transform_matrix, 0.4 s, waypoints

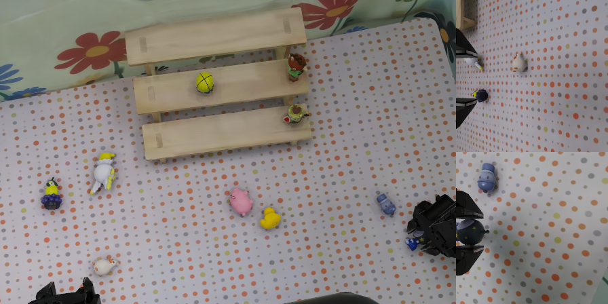R 240 -319 52, -2 13 -99, -90 -44 -4, 31. L 243 265 161, 48 0 -88, 2 100 1, 46. Camera 155 35 1196, 24 -4 -97, -17 -99 0
right matrix: 0.439 -0.898 -0.023 0.240 -0.889 -0.438 0.132 -0.319 -0.128 -0.038 -0.991 0.052; gripper: 0.031
left matrix: -0.877 0.015 0.481 0.243 0.017 1.000 -0.001 0.265 -0.481 0.007 -0.877 0.161; gripper: 0.046

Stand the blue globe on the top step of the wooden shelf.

right matrix: 0.619 -0.737 0.272 0.262 -0.757 -0.652 -0.043 -0.243 0.209 -0.180 -0.961 0.126; gripper: 0.018
left matrix: -0.877 0.015 0.480 0.243 0.016 1.000 0.000 0.265 -0.480 0.008 -0.877 0.161; gripper: 0.047
